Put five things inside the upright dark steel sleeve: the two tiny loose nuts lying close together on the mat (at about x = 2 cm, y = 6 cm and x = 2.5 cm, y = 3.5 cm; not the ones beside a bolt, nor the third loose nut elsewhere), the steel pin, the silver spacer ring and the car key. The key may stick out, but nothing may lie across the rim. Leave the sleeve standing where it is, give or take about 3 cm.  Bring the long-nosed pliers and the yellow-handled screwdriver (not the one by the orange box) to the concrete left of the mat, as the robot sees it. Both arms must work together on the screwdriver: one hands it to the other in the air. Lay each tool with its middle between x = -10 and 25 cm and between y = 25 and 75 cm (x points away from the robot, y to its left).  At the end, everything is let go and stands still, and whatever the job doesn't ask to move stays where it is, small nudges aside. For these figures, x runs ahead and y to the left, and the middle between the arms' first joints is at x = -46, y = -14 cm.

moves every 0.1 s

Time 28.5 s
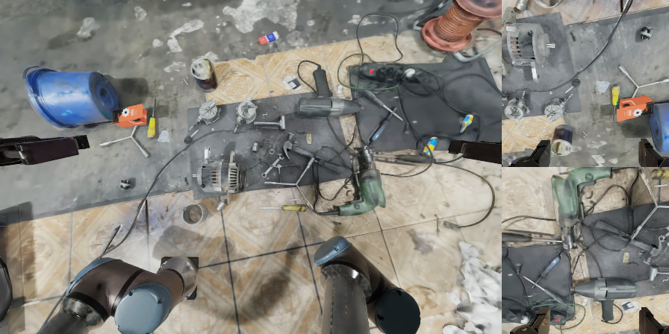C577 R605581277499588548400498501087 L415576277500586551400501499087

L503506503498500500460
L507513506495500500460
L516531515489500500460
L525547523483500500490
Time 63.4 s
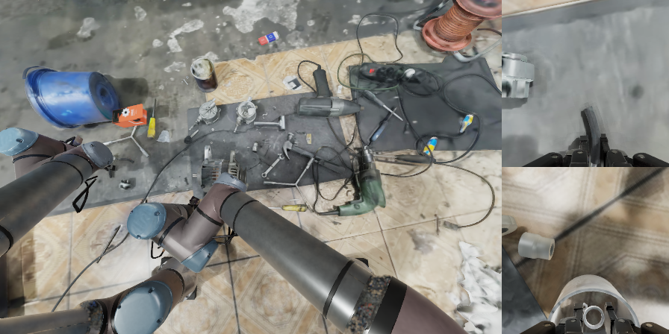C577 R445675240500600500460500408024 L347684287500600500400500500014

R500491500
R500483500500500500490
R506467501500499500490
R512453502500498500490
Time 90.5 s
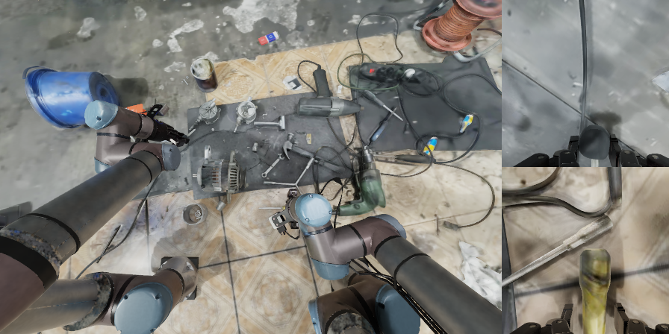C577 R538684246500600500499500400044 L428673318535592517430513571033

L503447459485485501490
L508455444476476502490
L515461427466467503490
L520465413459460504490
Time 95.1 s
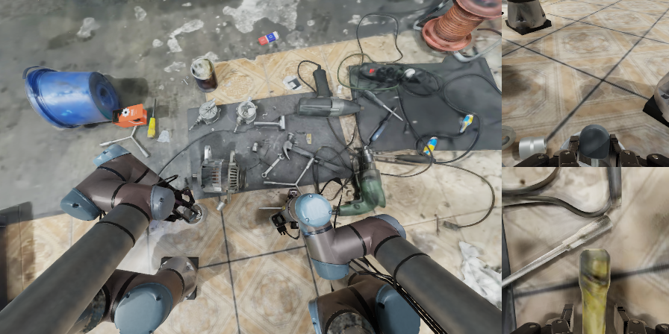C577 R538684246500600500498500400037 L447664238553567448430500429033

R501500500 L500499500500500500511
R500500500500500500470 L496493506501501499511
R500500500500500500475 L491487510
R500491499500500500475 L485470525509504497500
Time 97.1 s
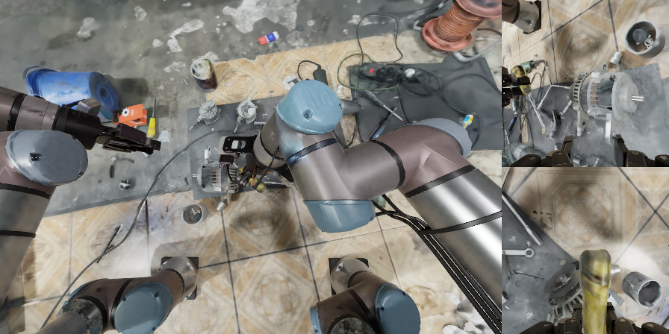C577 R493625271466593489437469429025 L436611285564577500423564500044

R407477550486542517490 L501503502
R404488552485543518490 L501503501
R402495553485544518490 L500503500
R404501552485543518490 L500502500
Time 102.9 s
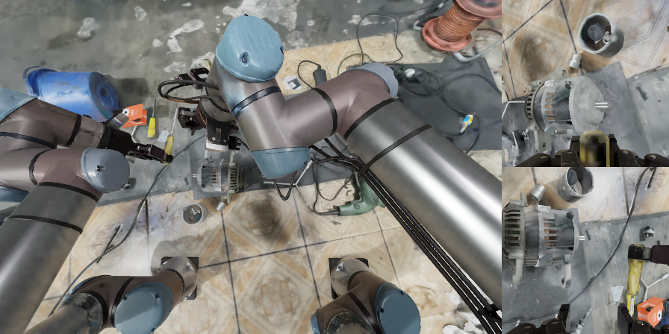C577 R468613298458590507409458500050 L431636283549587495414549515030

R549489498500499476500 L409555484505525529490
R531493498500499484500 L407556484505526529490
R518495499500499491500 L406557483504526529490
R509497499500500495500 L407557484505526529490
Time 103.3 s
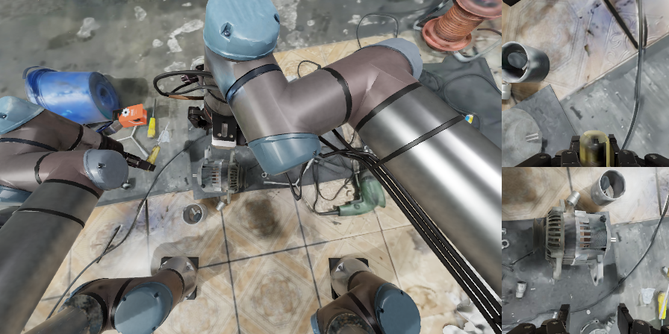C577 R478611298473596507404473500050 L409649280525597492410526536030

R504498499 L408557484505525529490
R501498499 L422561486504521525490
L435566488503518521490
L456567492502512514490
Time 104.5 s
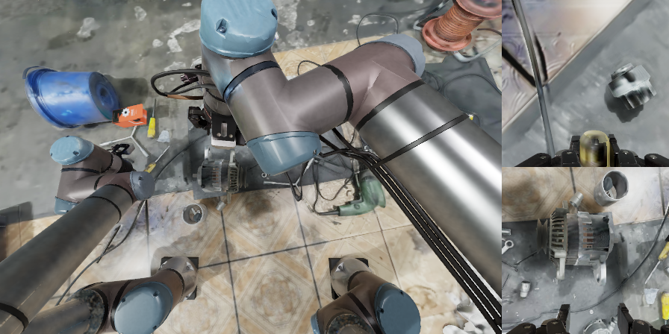C577 R478611297474596507403474500050 L384682276496600495418500557030

L500504498
L500503498
L500502498
L500502499
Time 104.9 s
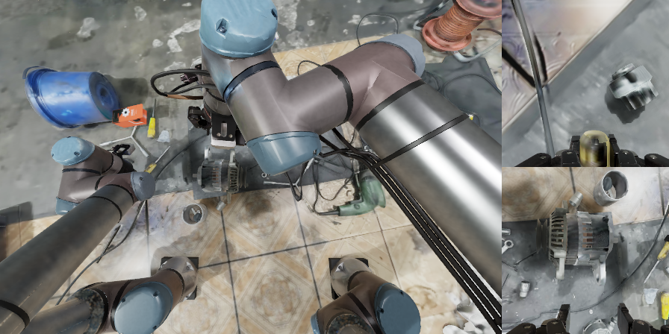C577 R478611297474596507403474500050 L384683276496600495418500557030

hold
hold
hold
hold
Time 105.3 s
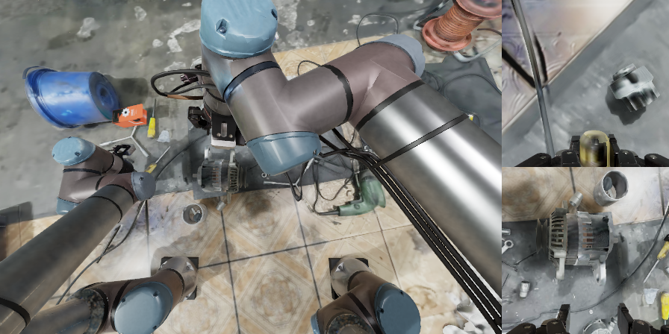C577 R478611297474596507403474500050 L384683276496600494418500557030

L500500500500500500520
L500499500500500500520
L500499500500500500520
L500499500500500500520
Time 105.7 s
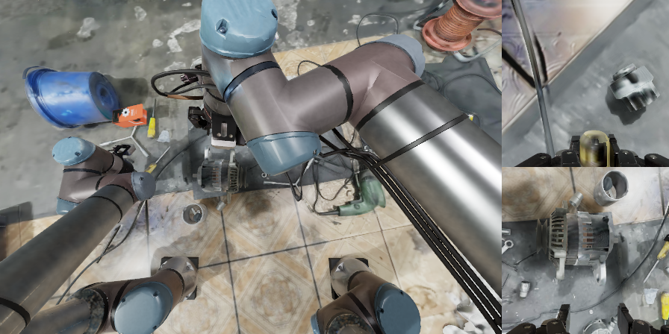C577 R478611297474596507403474500050 L384683276496600494418500557036

L500493500500500500520
L500487500500500500508
L500468501
L500451501
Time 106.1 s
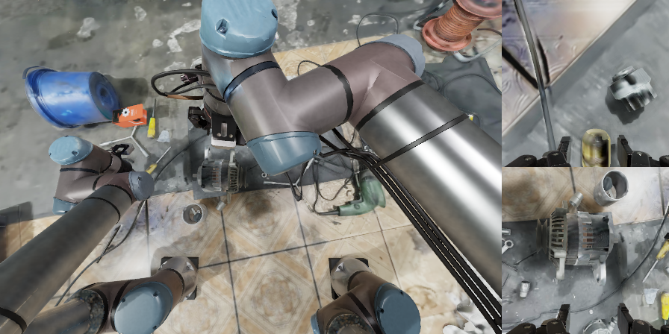C577 R478611297474596507403474500050 L384680276496600494418500557050

L500437501
L500428501
L500431500
L500436500
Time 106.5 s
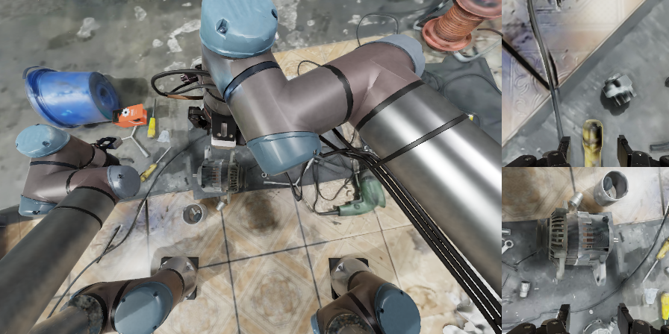C577 R478611297474596507403474500050 L384664276496600494418500557050

L500450500
L500462500
L500475500
L500485500
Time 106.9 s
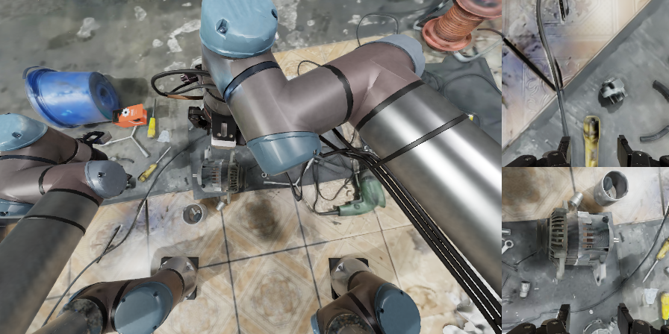C577 R478611297474596507403474500050 L384654276496600494418500557050

L500492501
L500496501
L500497501
hold
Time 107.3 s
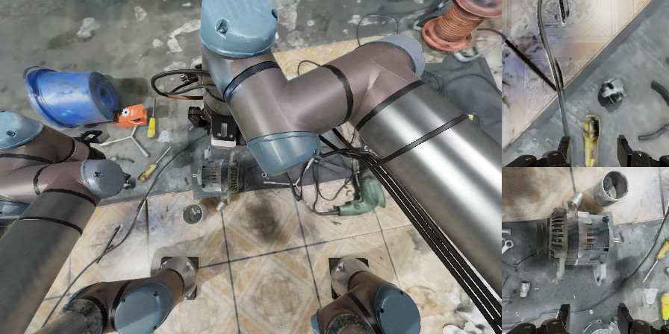C577 R478611297474596507403474500050 L384653276496600494418500557050

hold
hold
hold
hold
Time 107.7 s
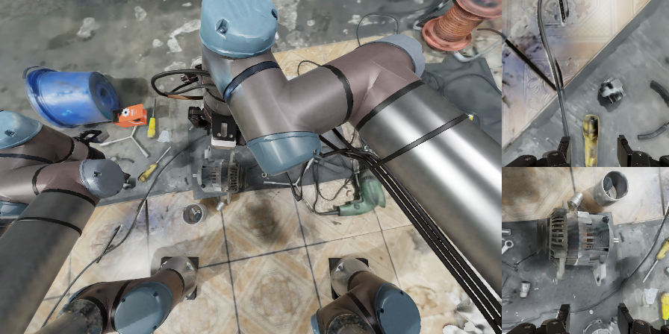C577 R478611297474596507403474500050 L384653276496600494418500557050

hold
hold
hold
hold
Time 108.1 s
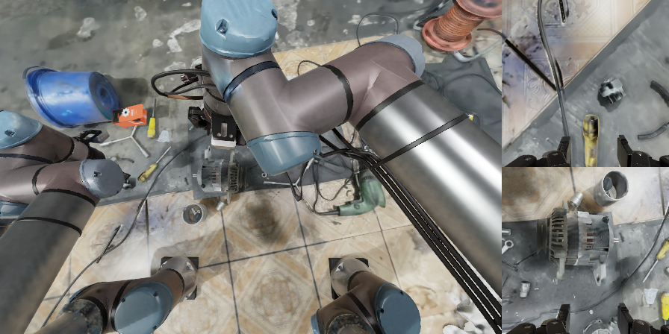C577 R478611297474596507403474500050 L384653276496600494418500557050

hold
hold
hold
hold
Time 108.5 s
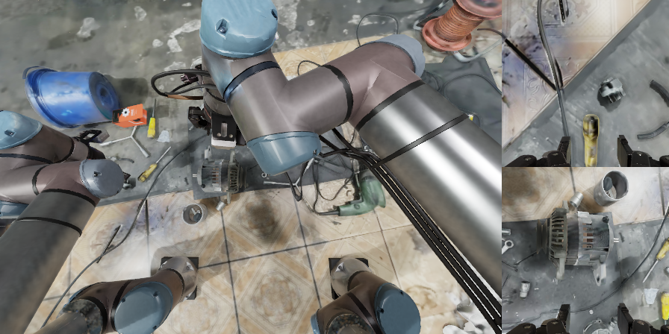C577 R478611297474596507403474500050 L384653276496600495418500557050

hold
hold
hold
hold
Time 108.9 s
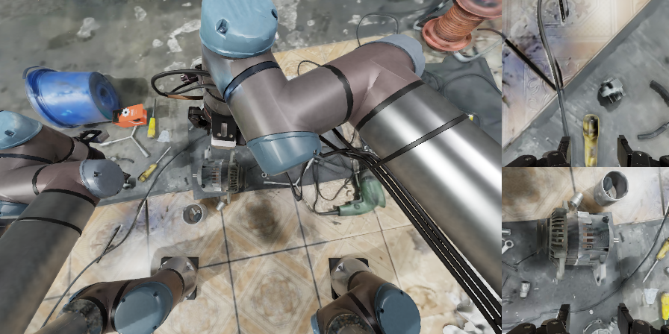C577 R478611297474596507403474500050 L384653276496600495418500557050

done
